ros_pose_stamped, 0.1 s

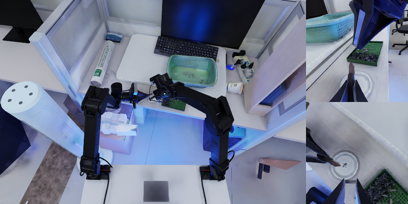R 426 -16 29, 47 30 -83, 53 -85 0, 16. L 435 56 -9, 14 -98 -9, -99 -14 -7, 11. Camera -134 29 873, 51 -2 -86, 0 -100 2
right_pose: {position: {x: 0.4262, y: -0.0155, z: 0.0292}, orientation: {x: -0.920, y: -0.262, z: -0.281, w: 0.081}}
right_gripper: {position: 0.0161}
left_pose: {position: {x: 0.4347, y: 0.0564, z: -0.0086}, orientation: {x: 0.542, y: -0.504, z: 0.525, w: 0.421}}
left_gripper: {position: 0.0106}

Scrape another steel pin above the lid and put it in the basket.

right_pose: {position: {x: 0.4267, y: -0.0015, z: 0.0314}, orientation: {x: -0.911, y: -0.290, z: -0.278, w: 0.089}}
right_gripper: {position: 0.0000}
left_pose: {position: {x: 0.4347, y: 0.0564, z: -0.0087}, orientation: {x: 0.541, y: -0.504, z: 0.525, w: 0.421}}
left_gripper: {position: 0.0000}
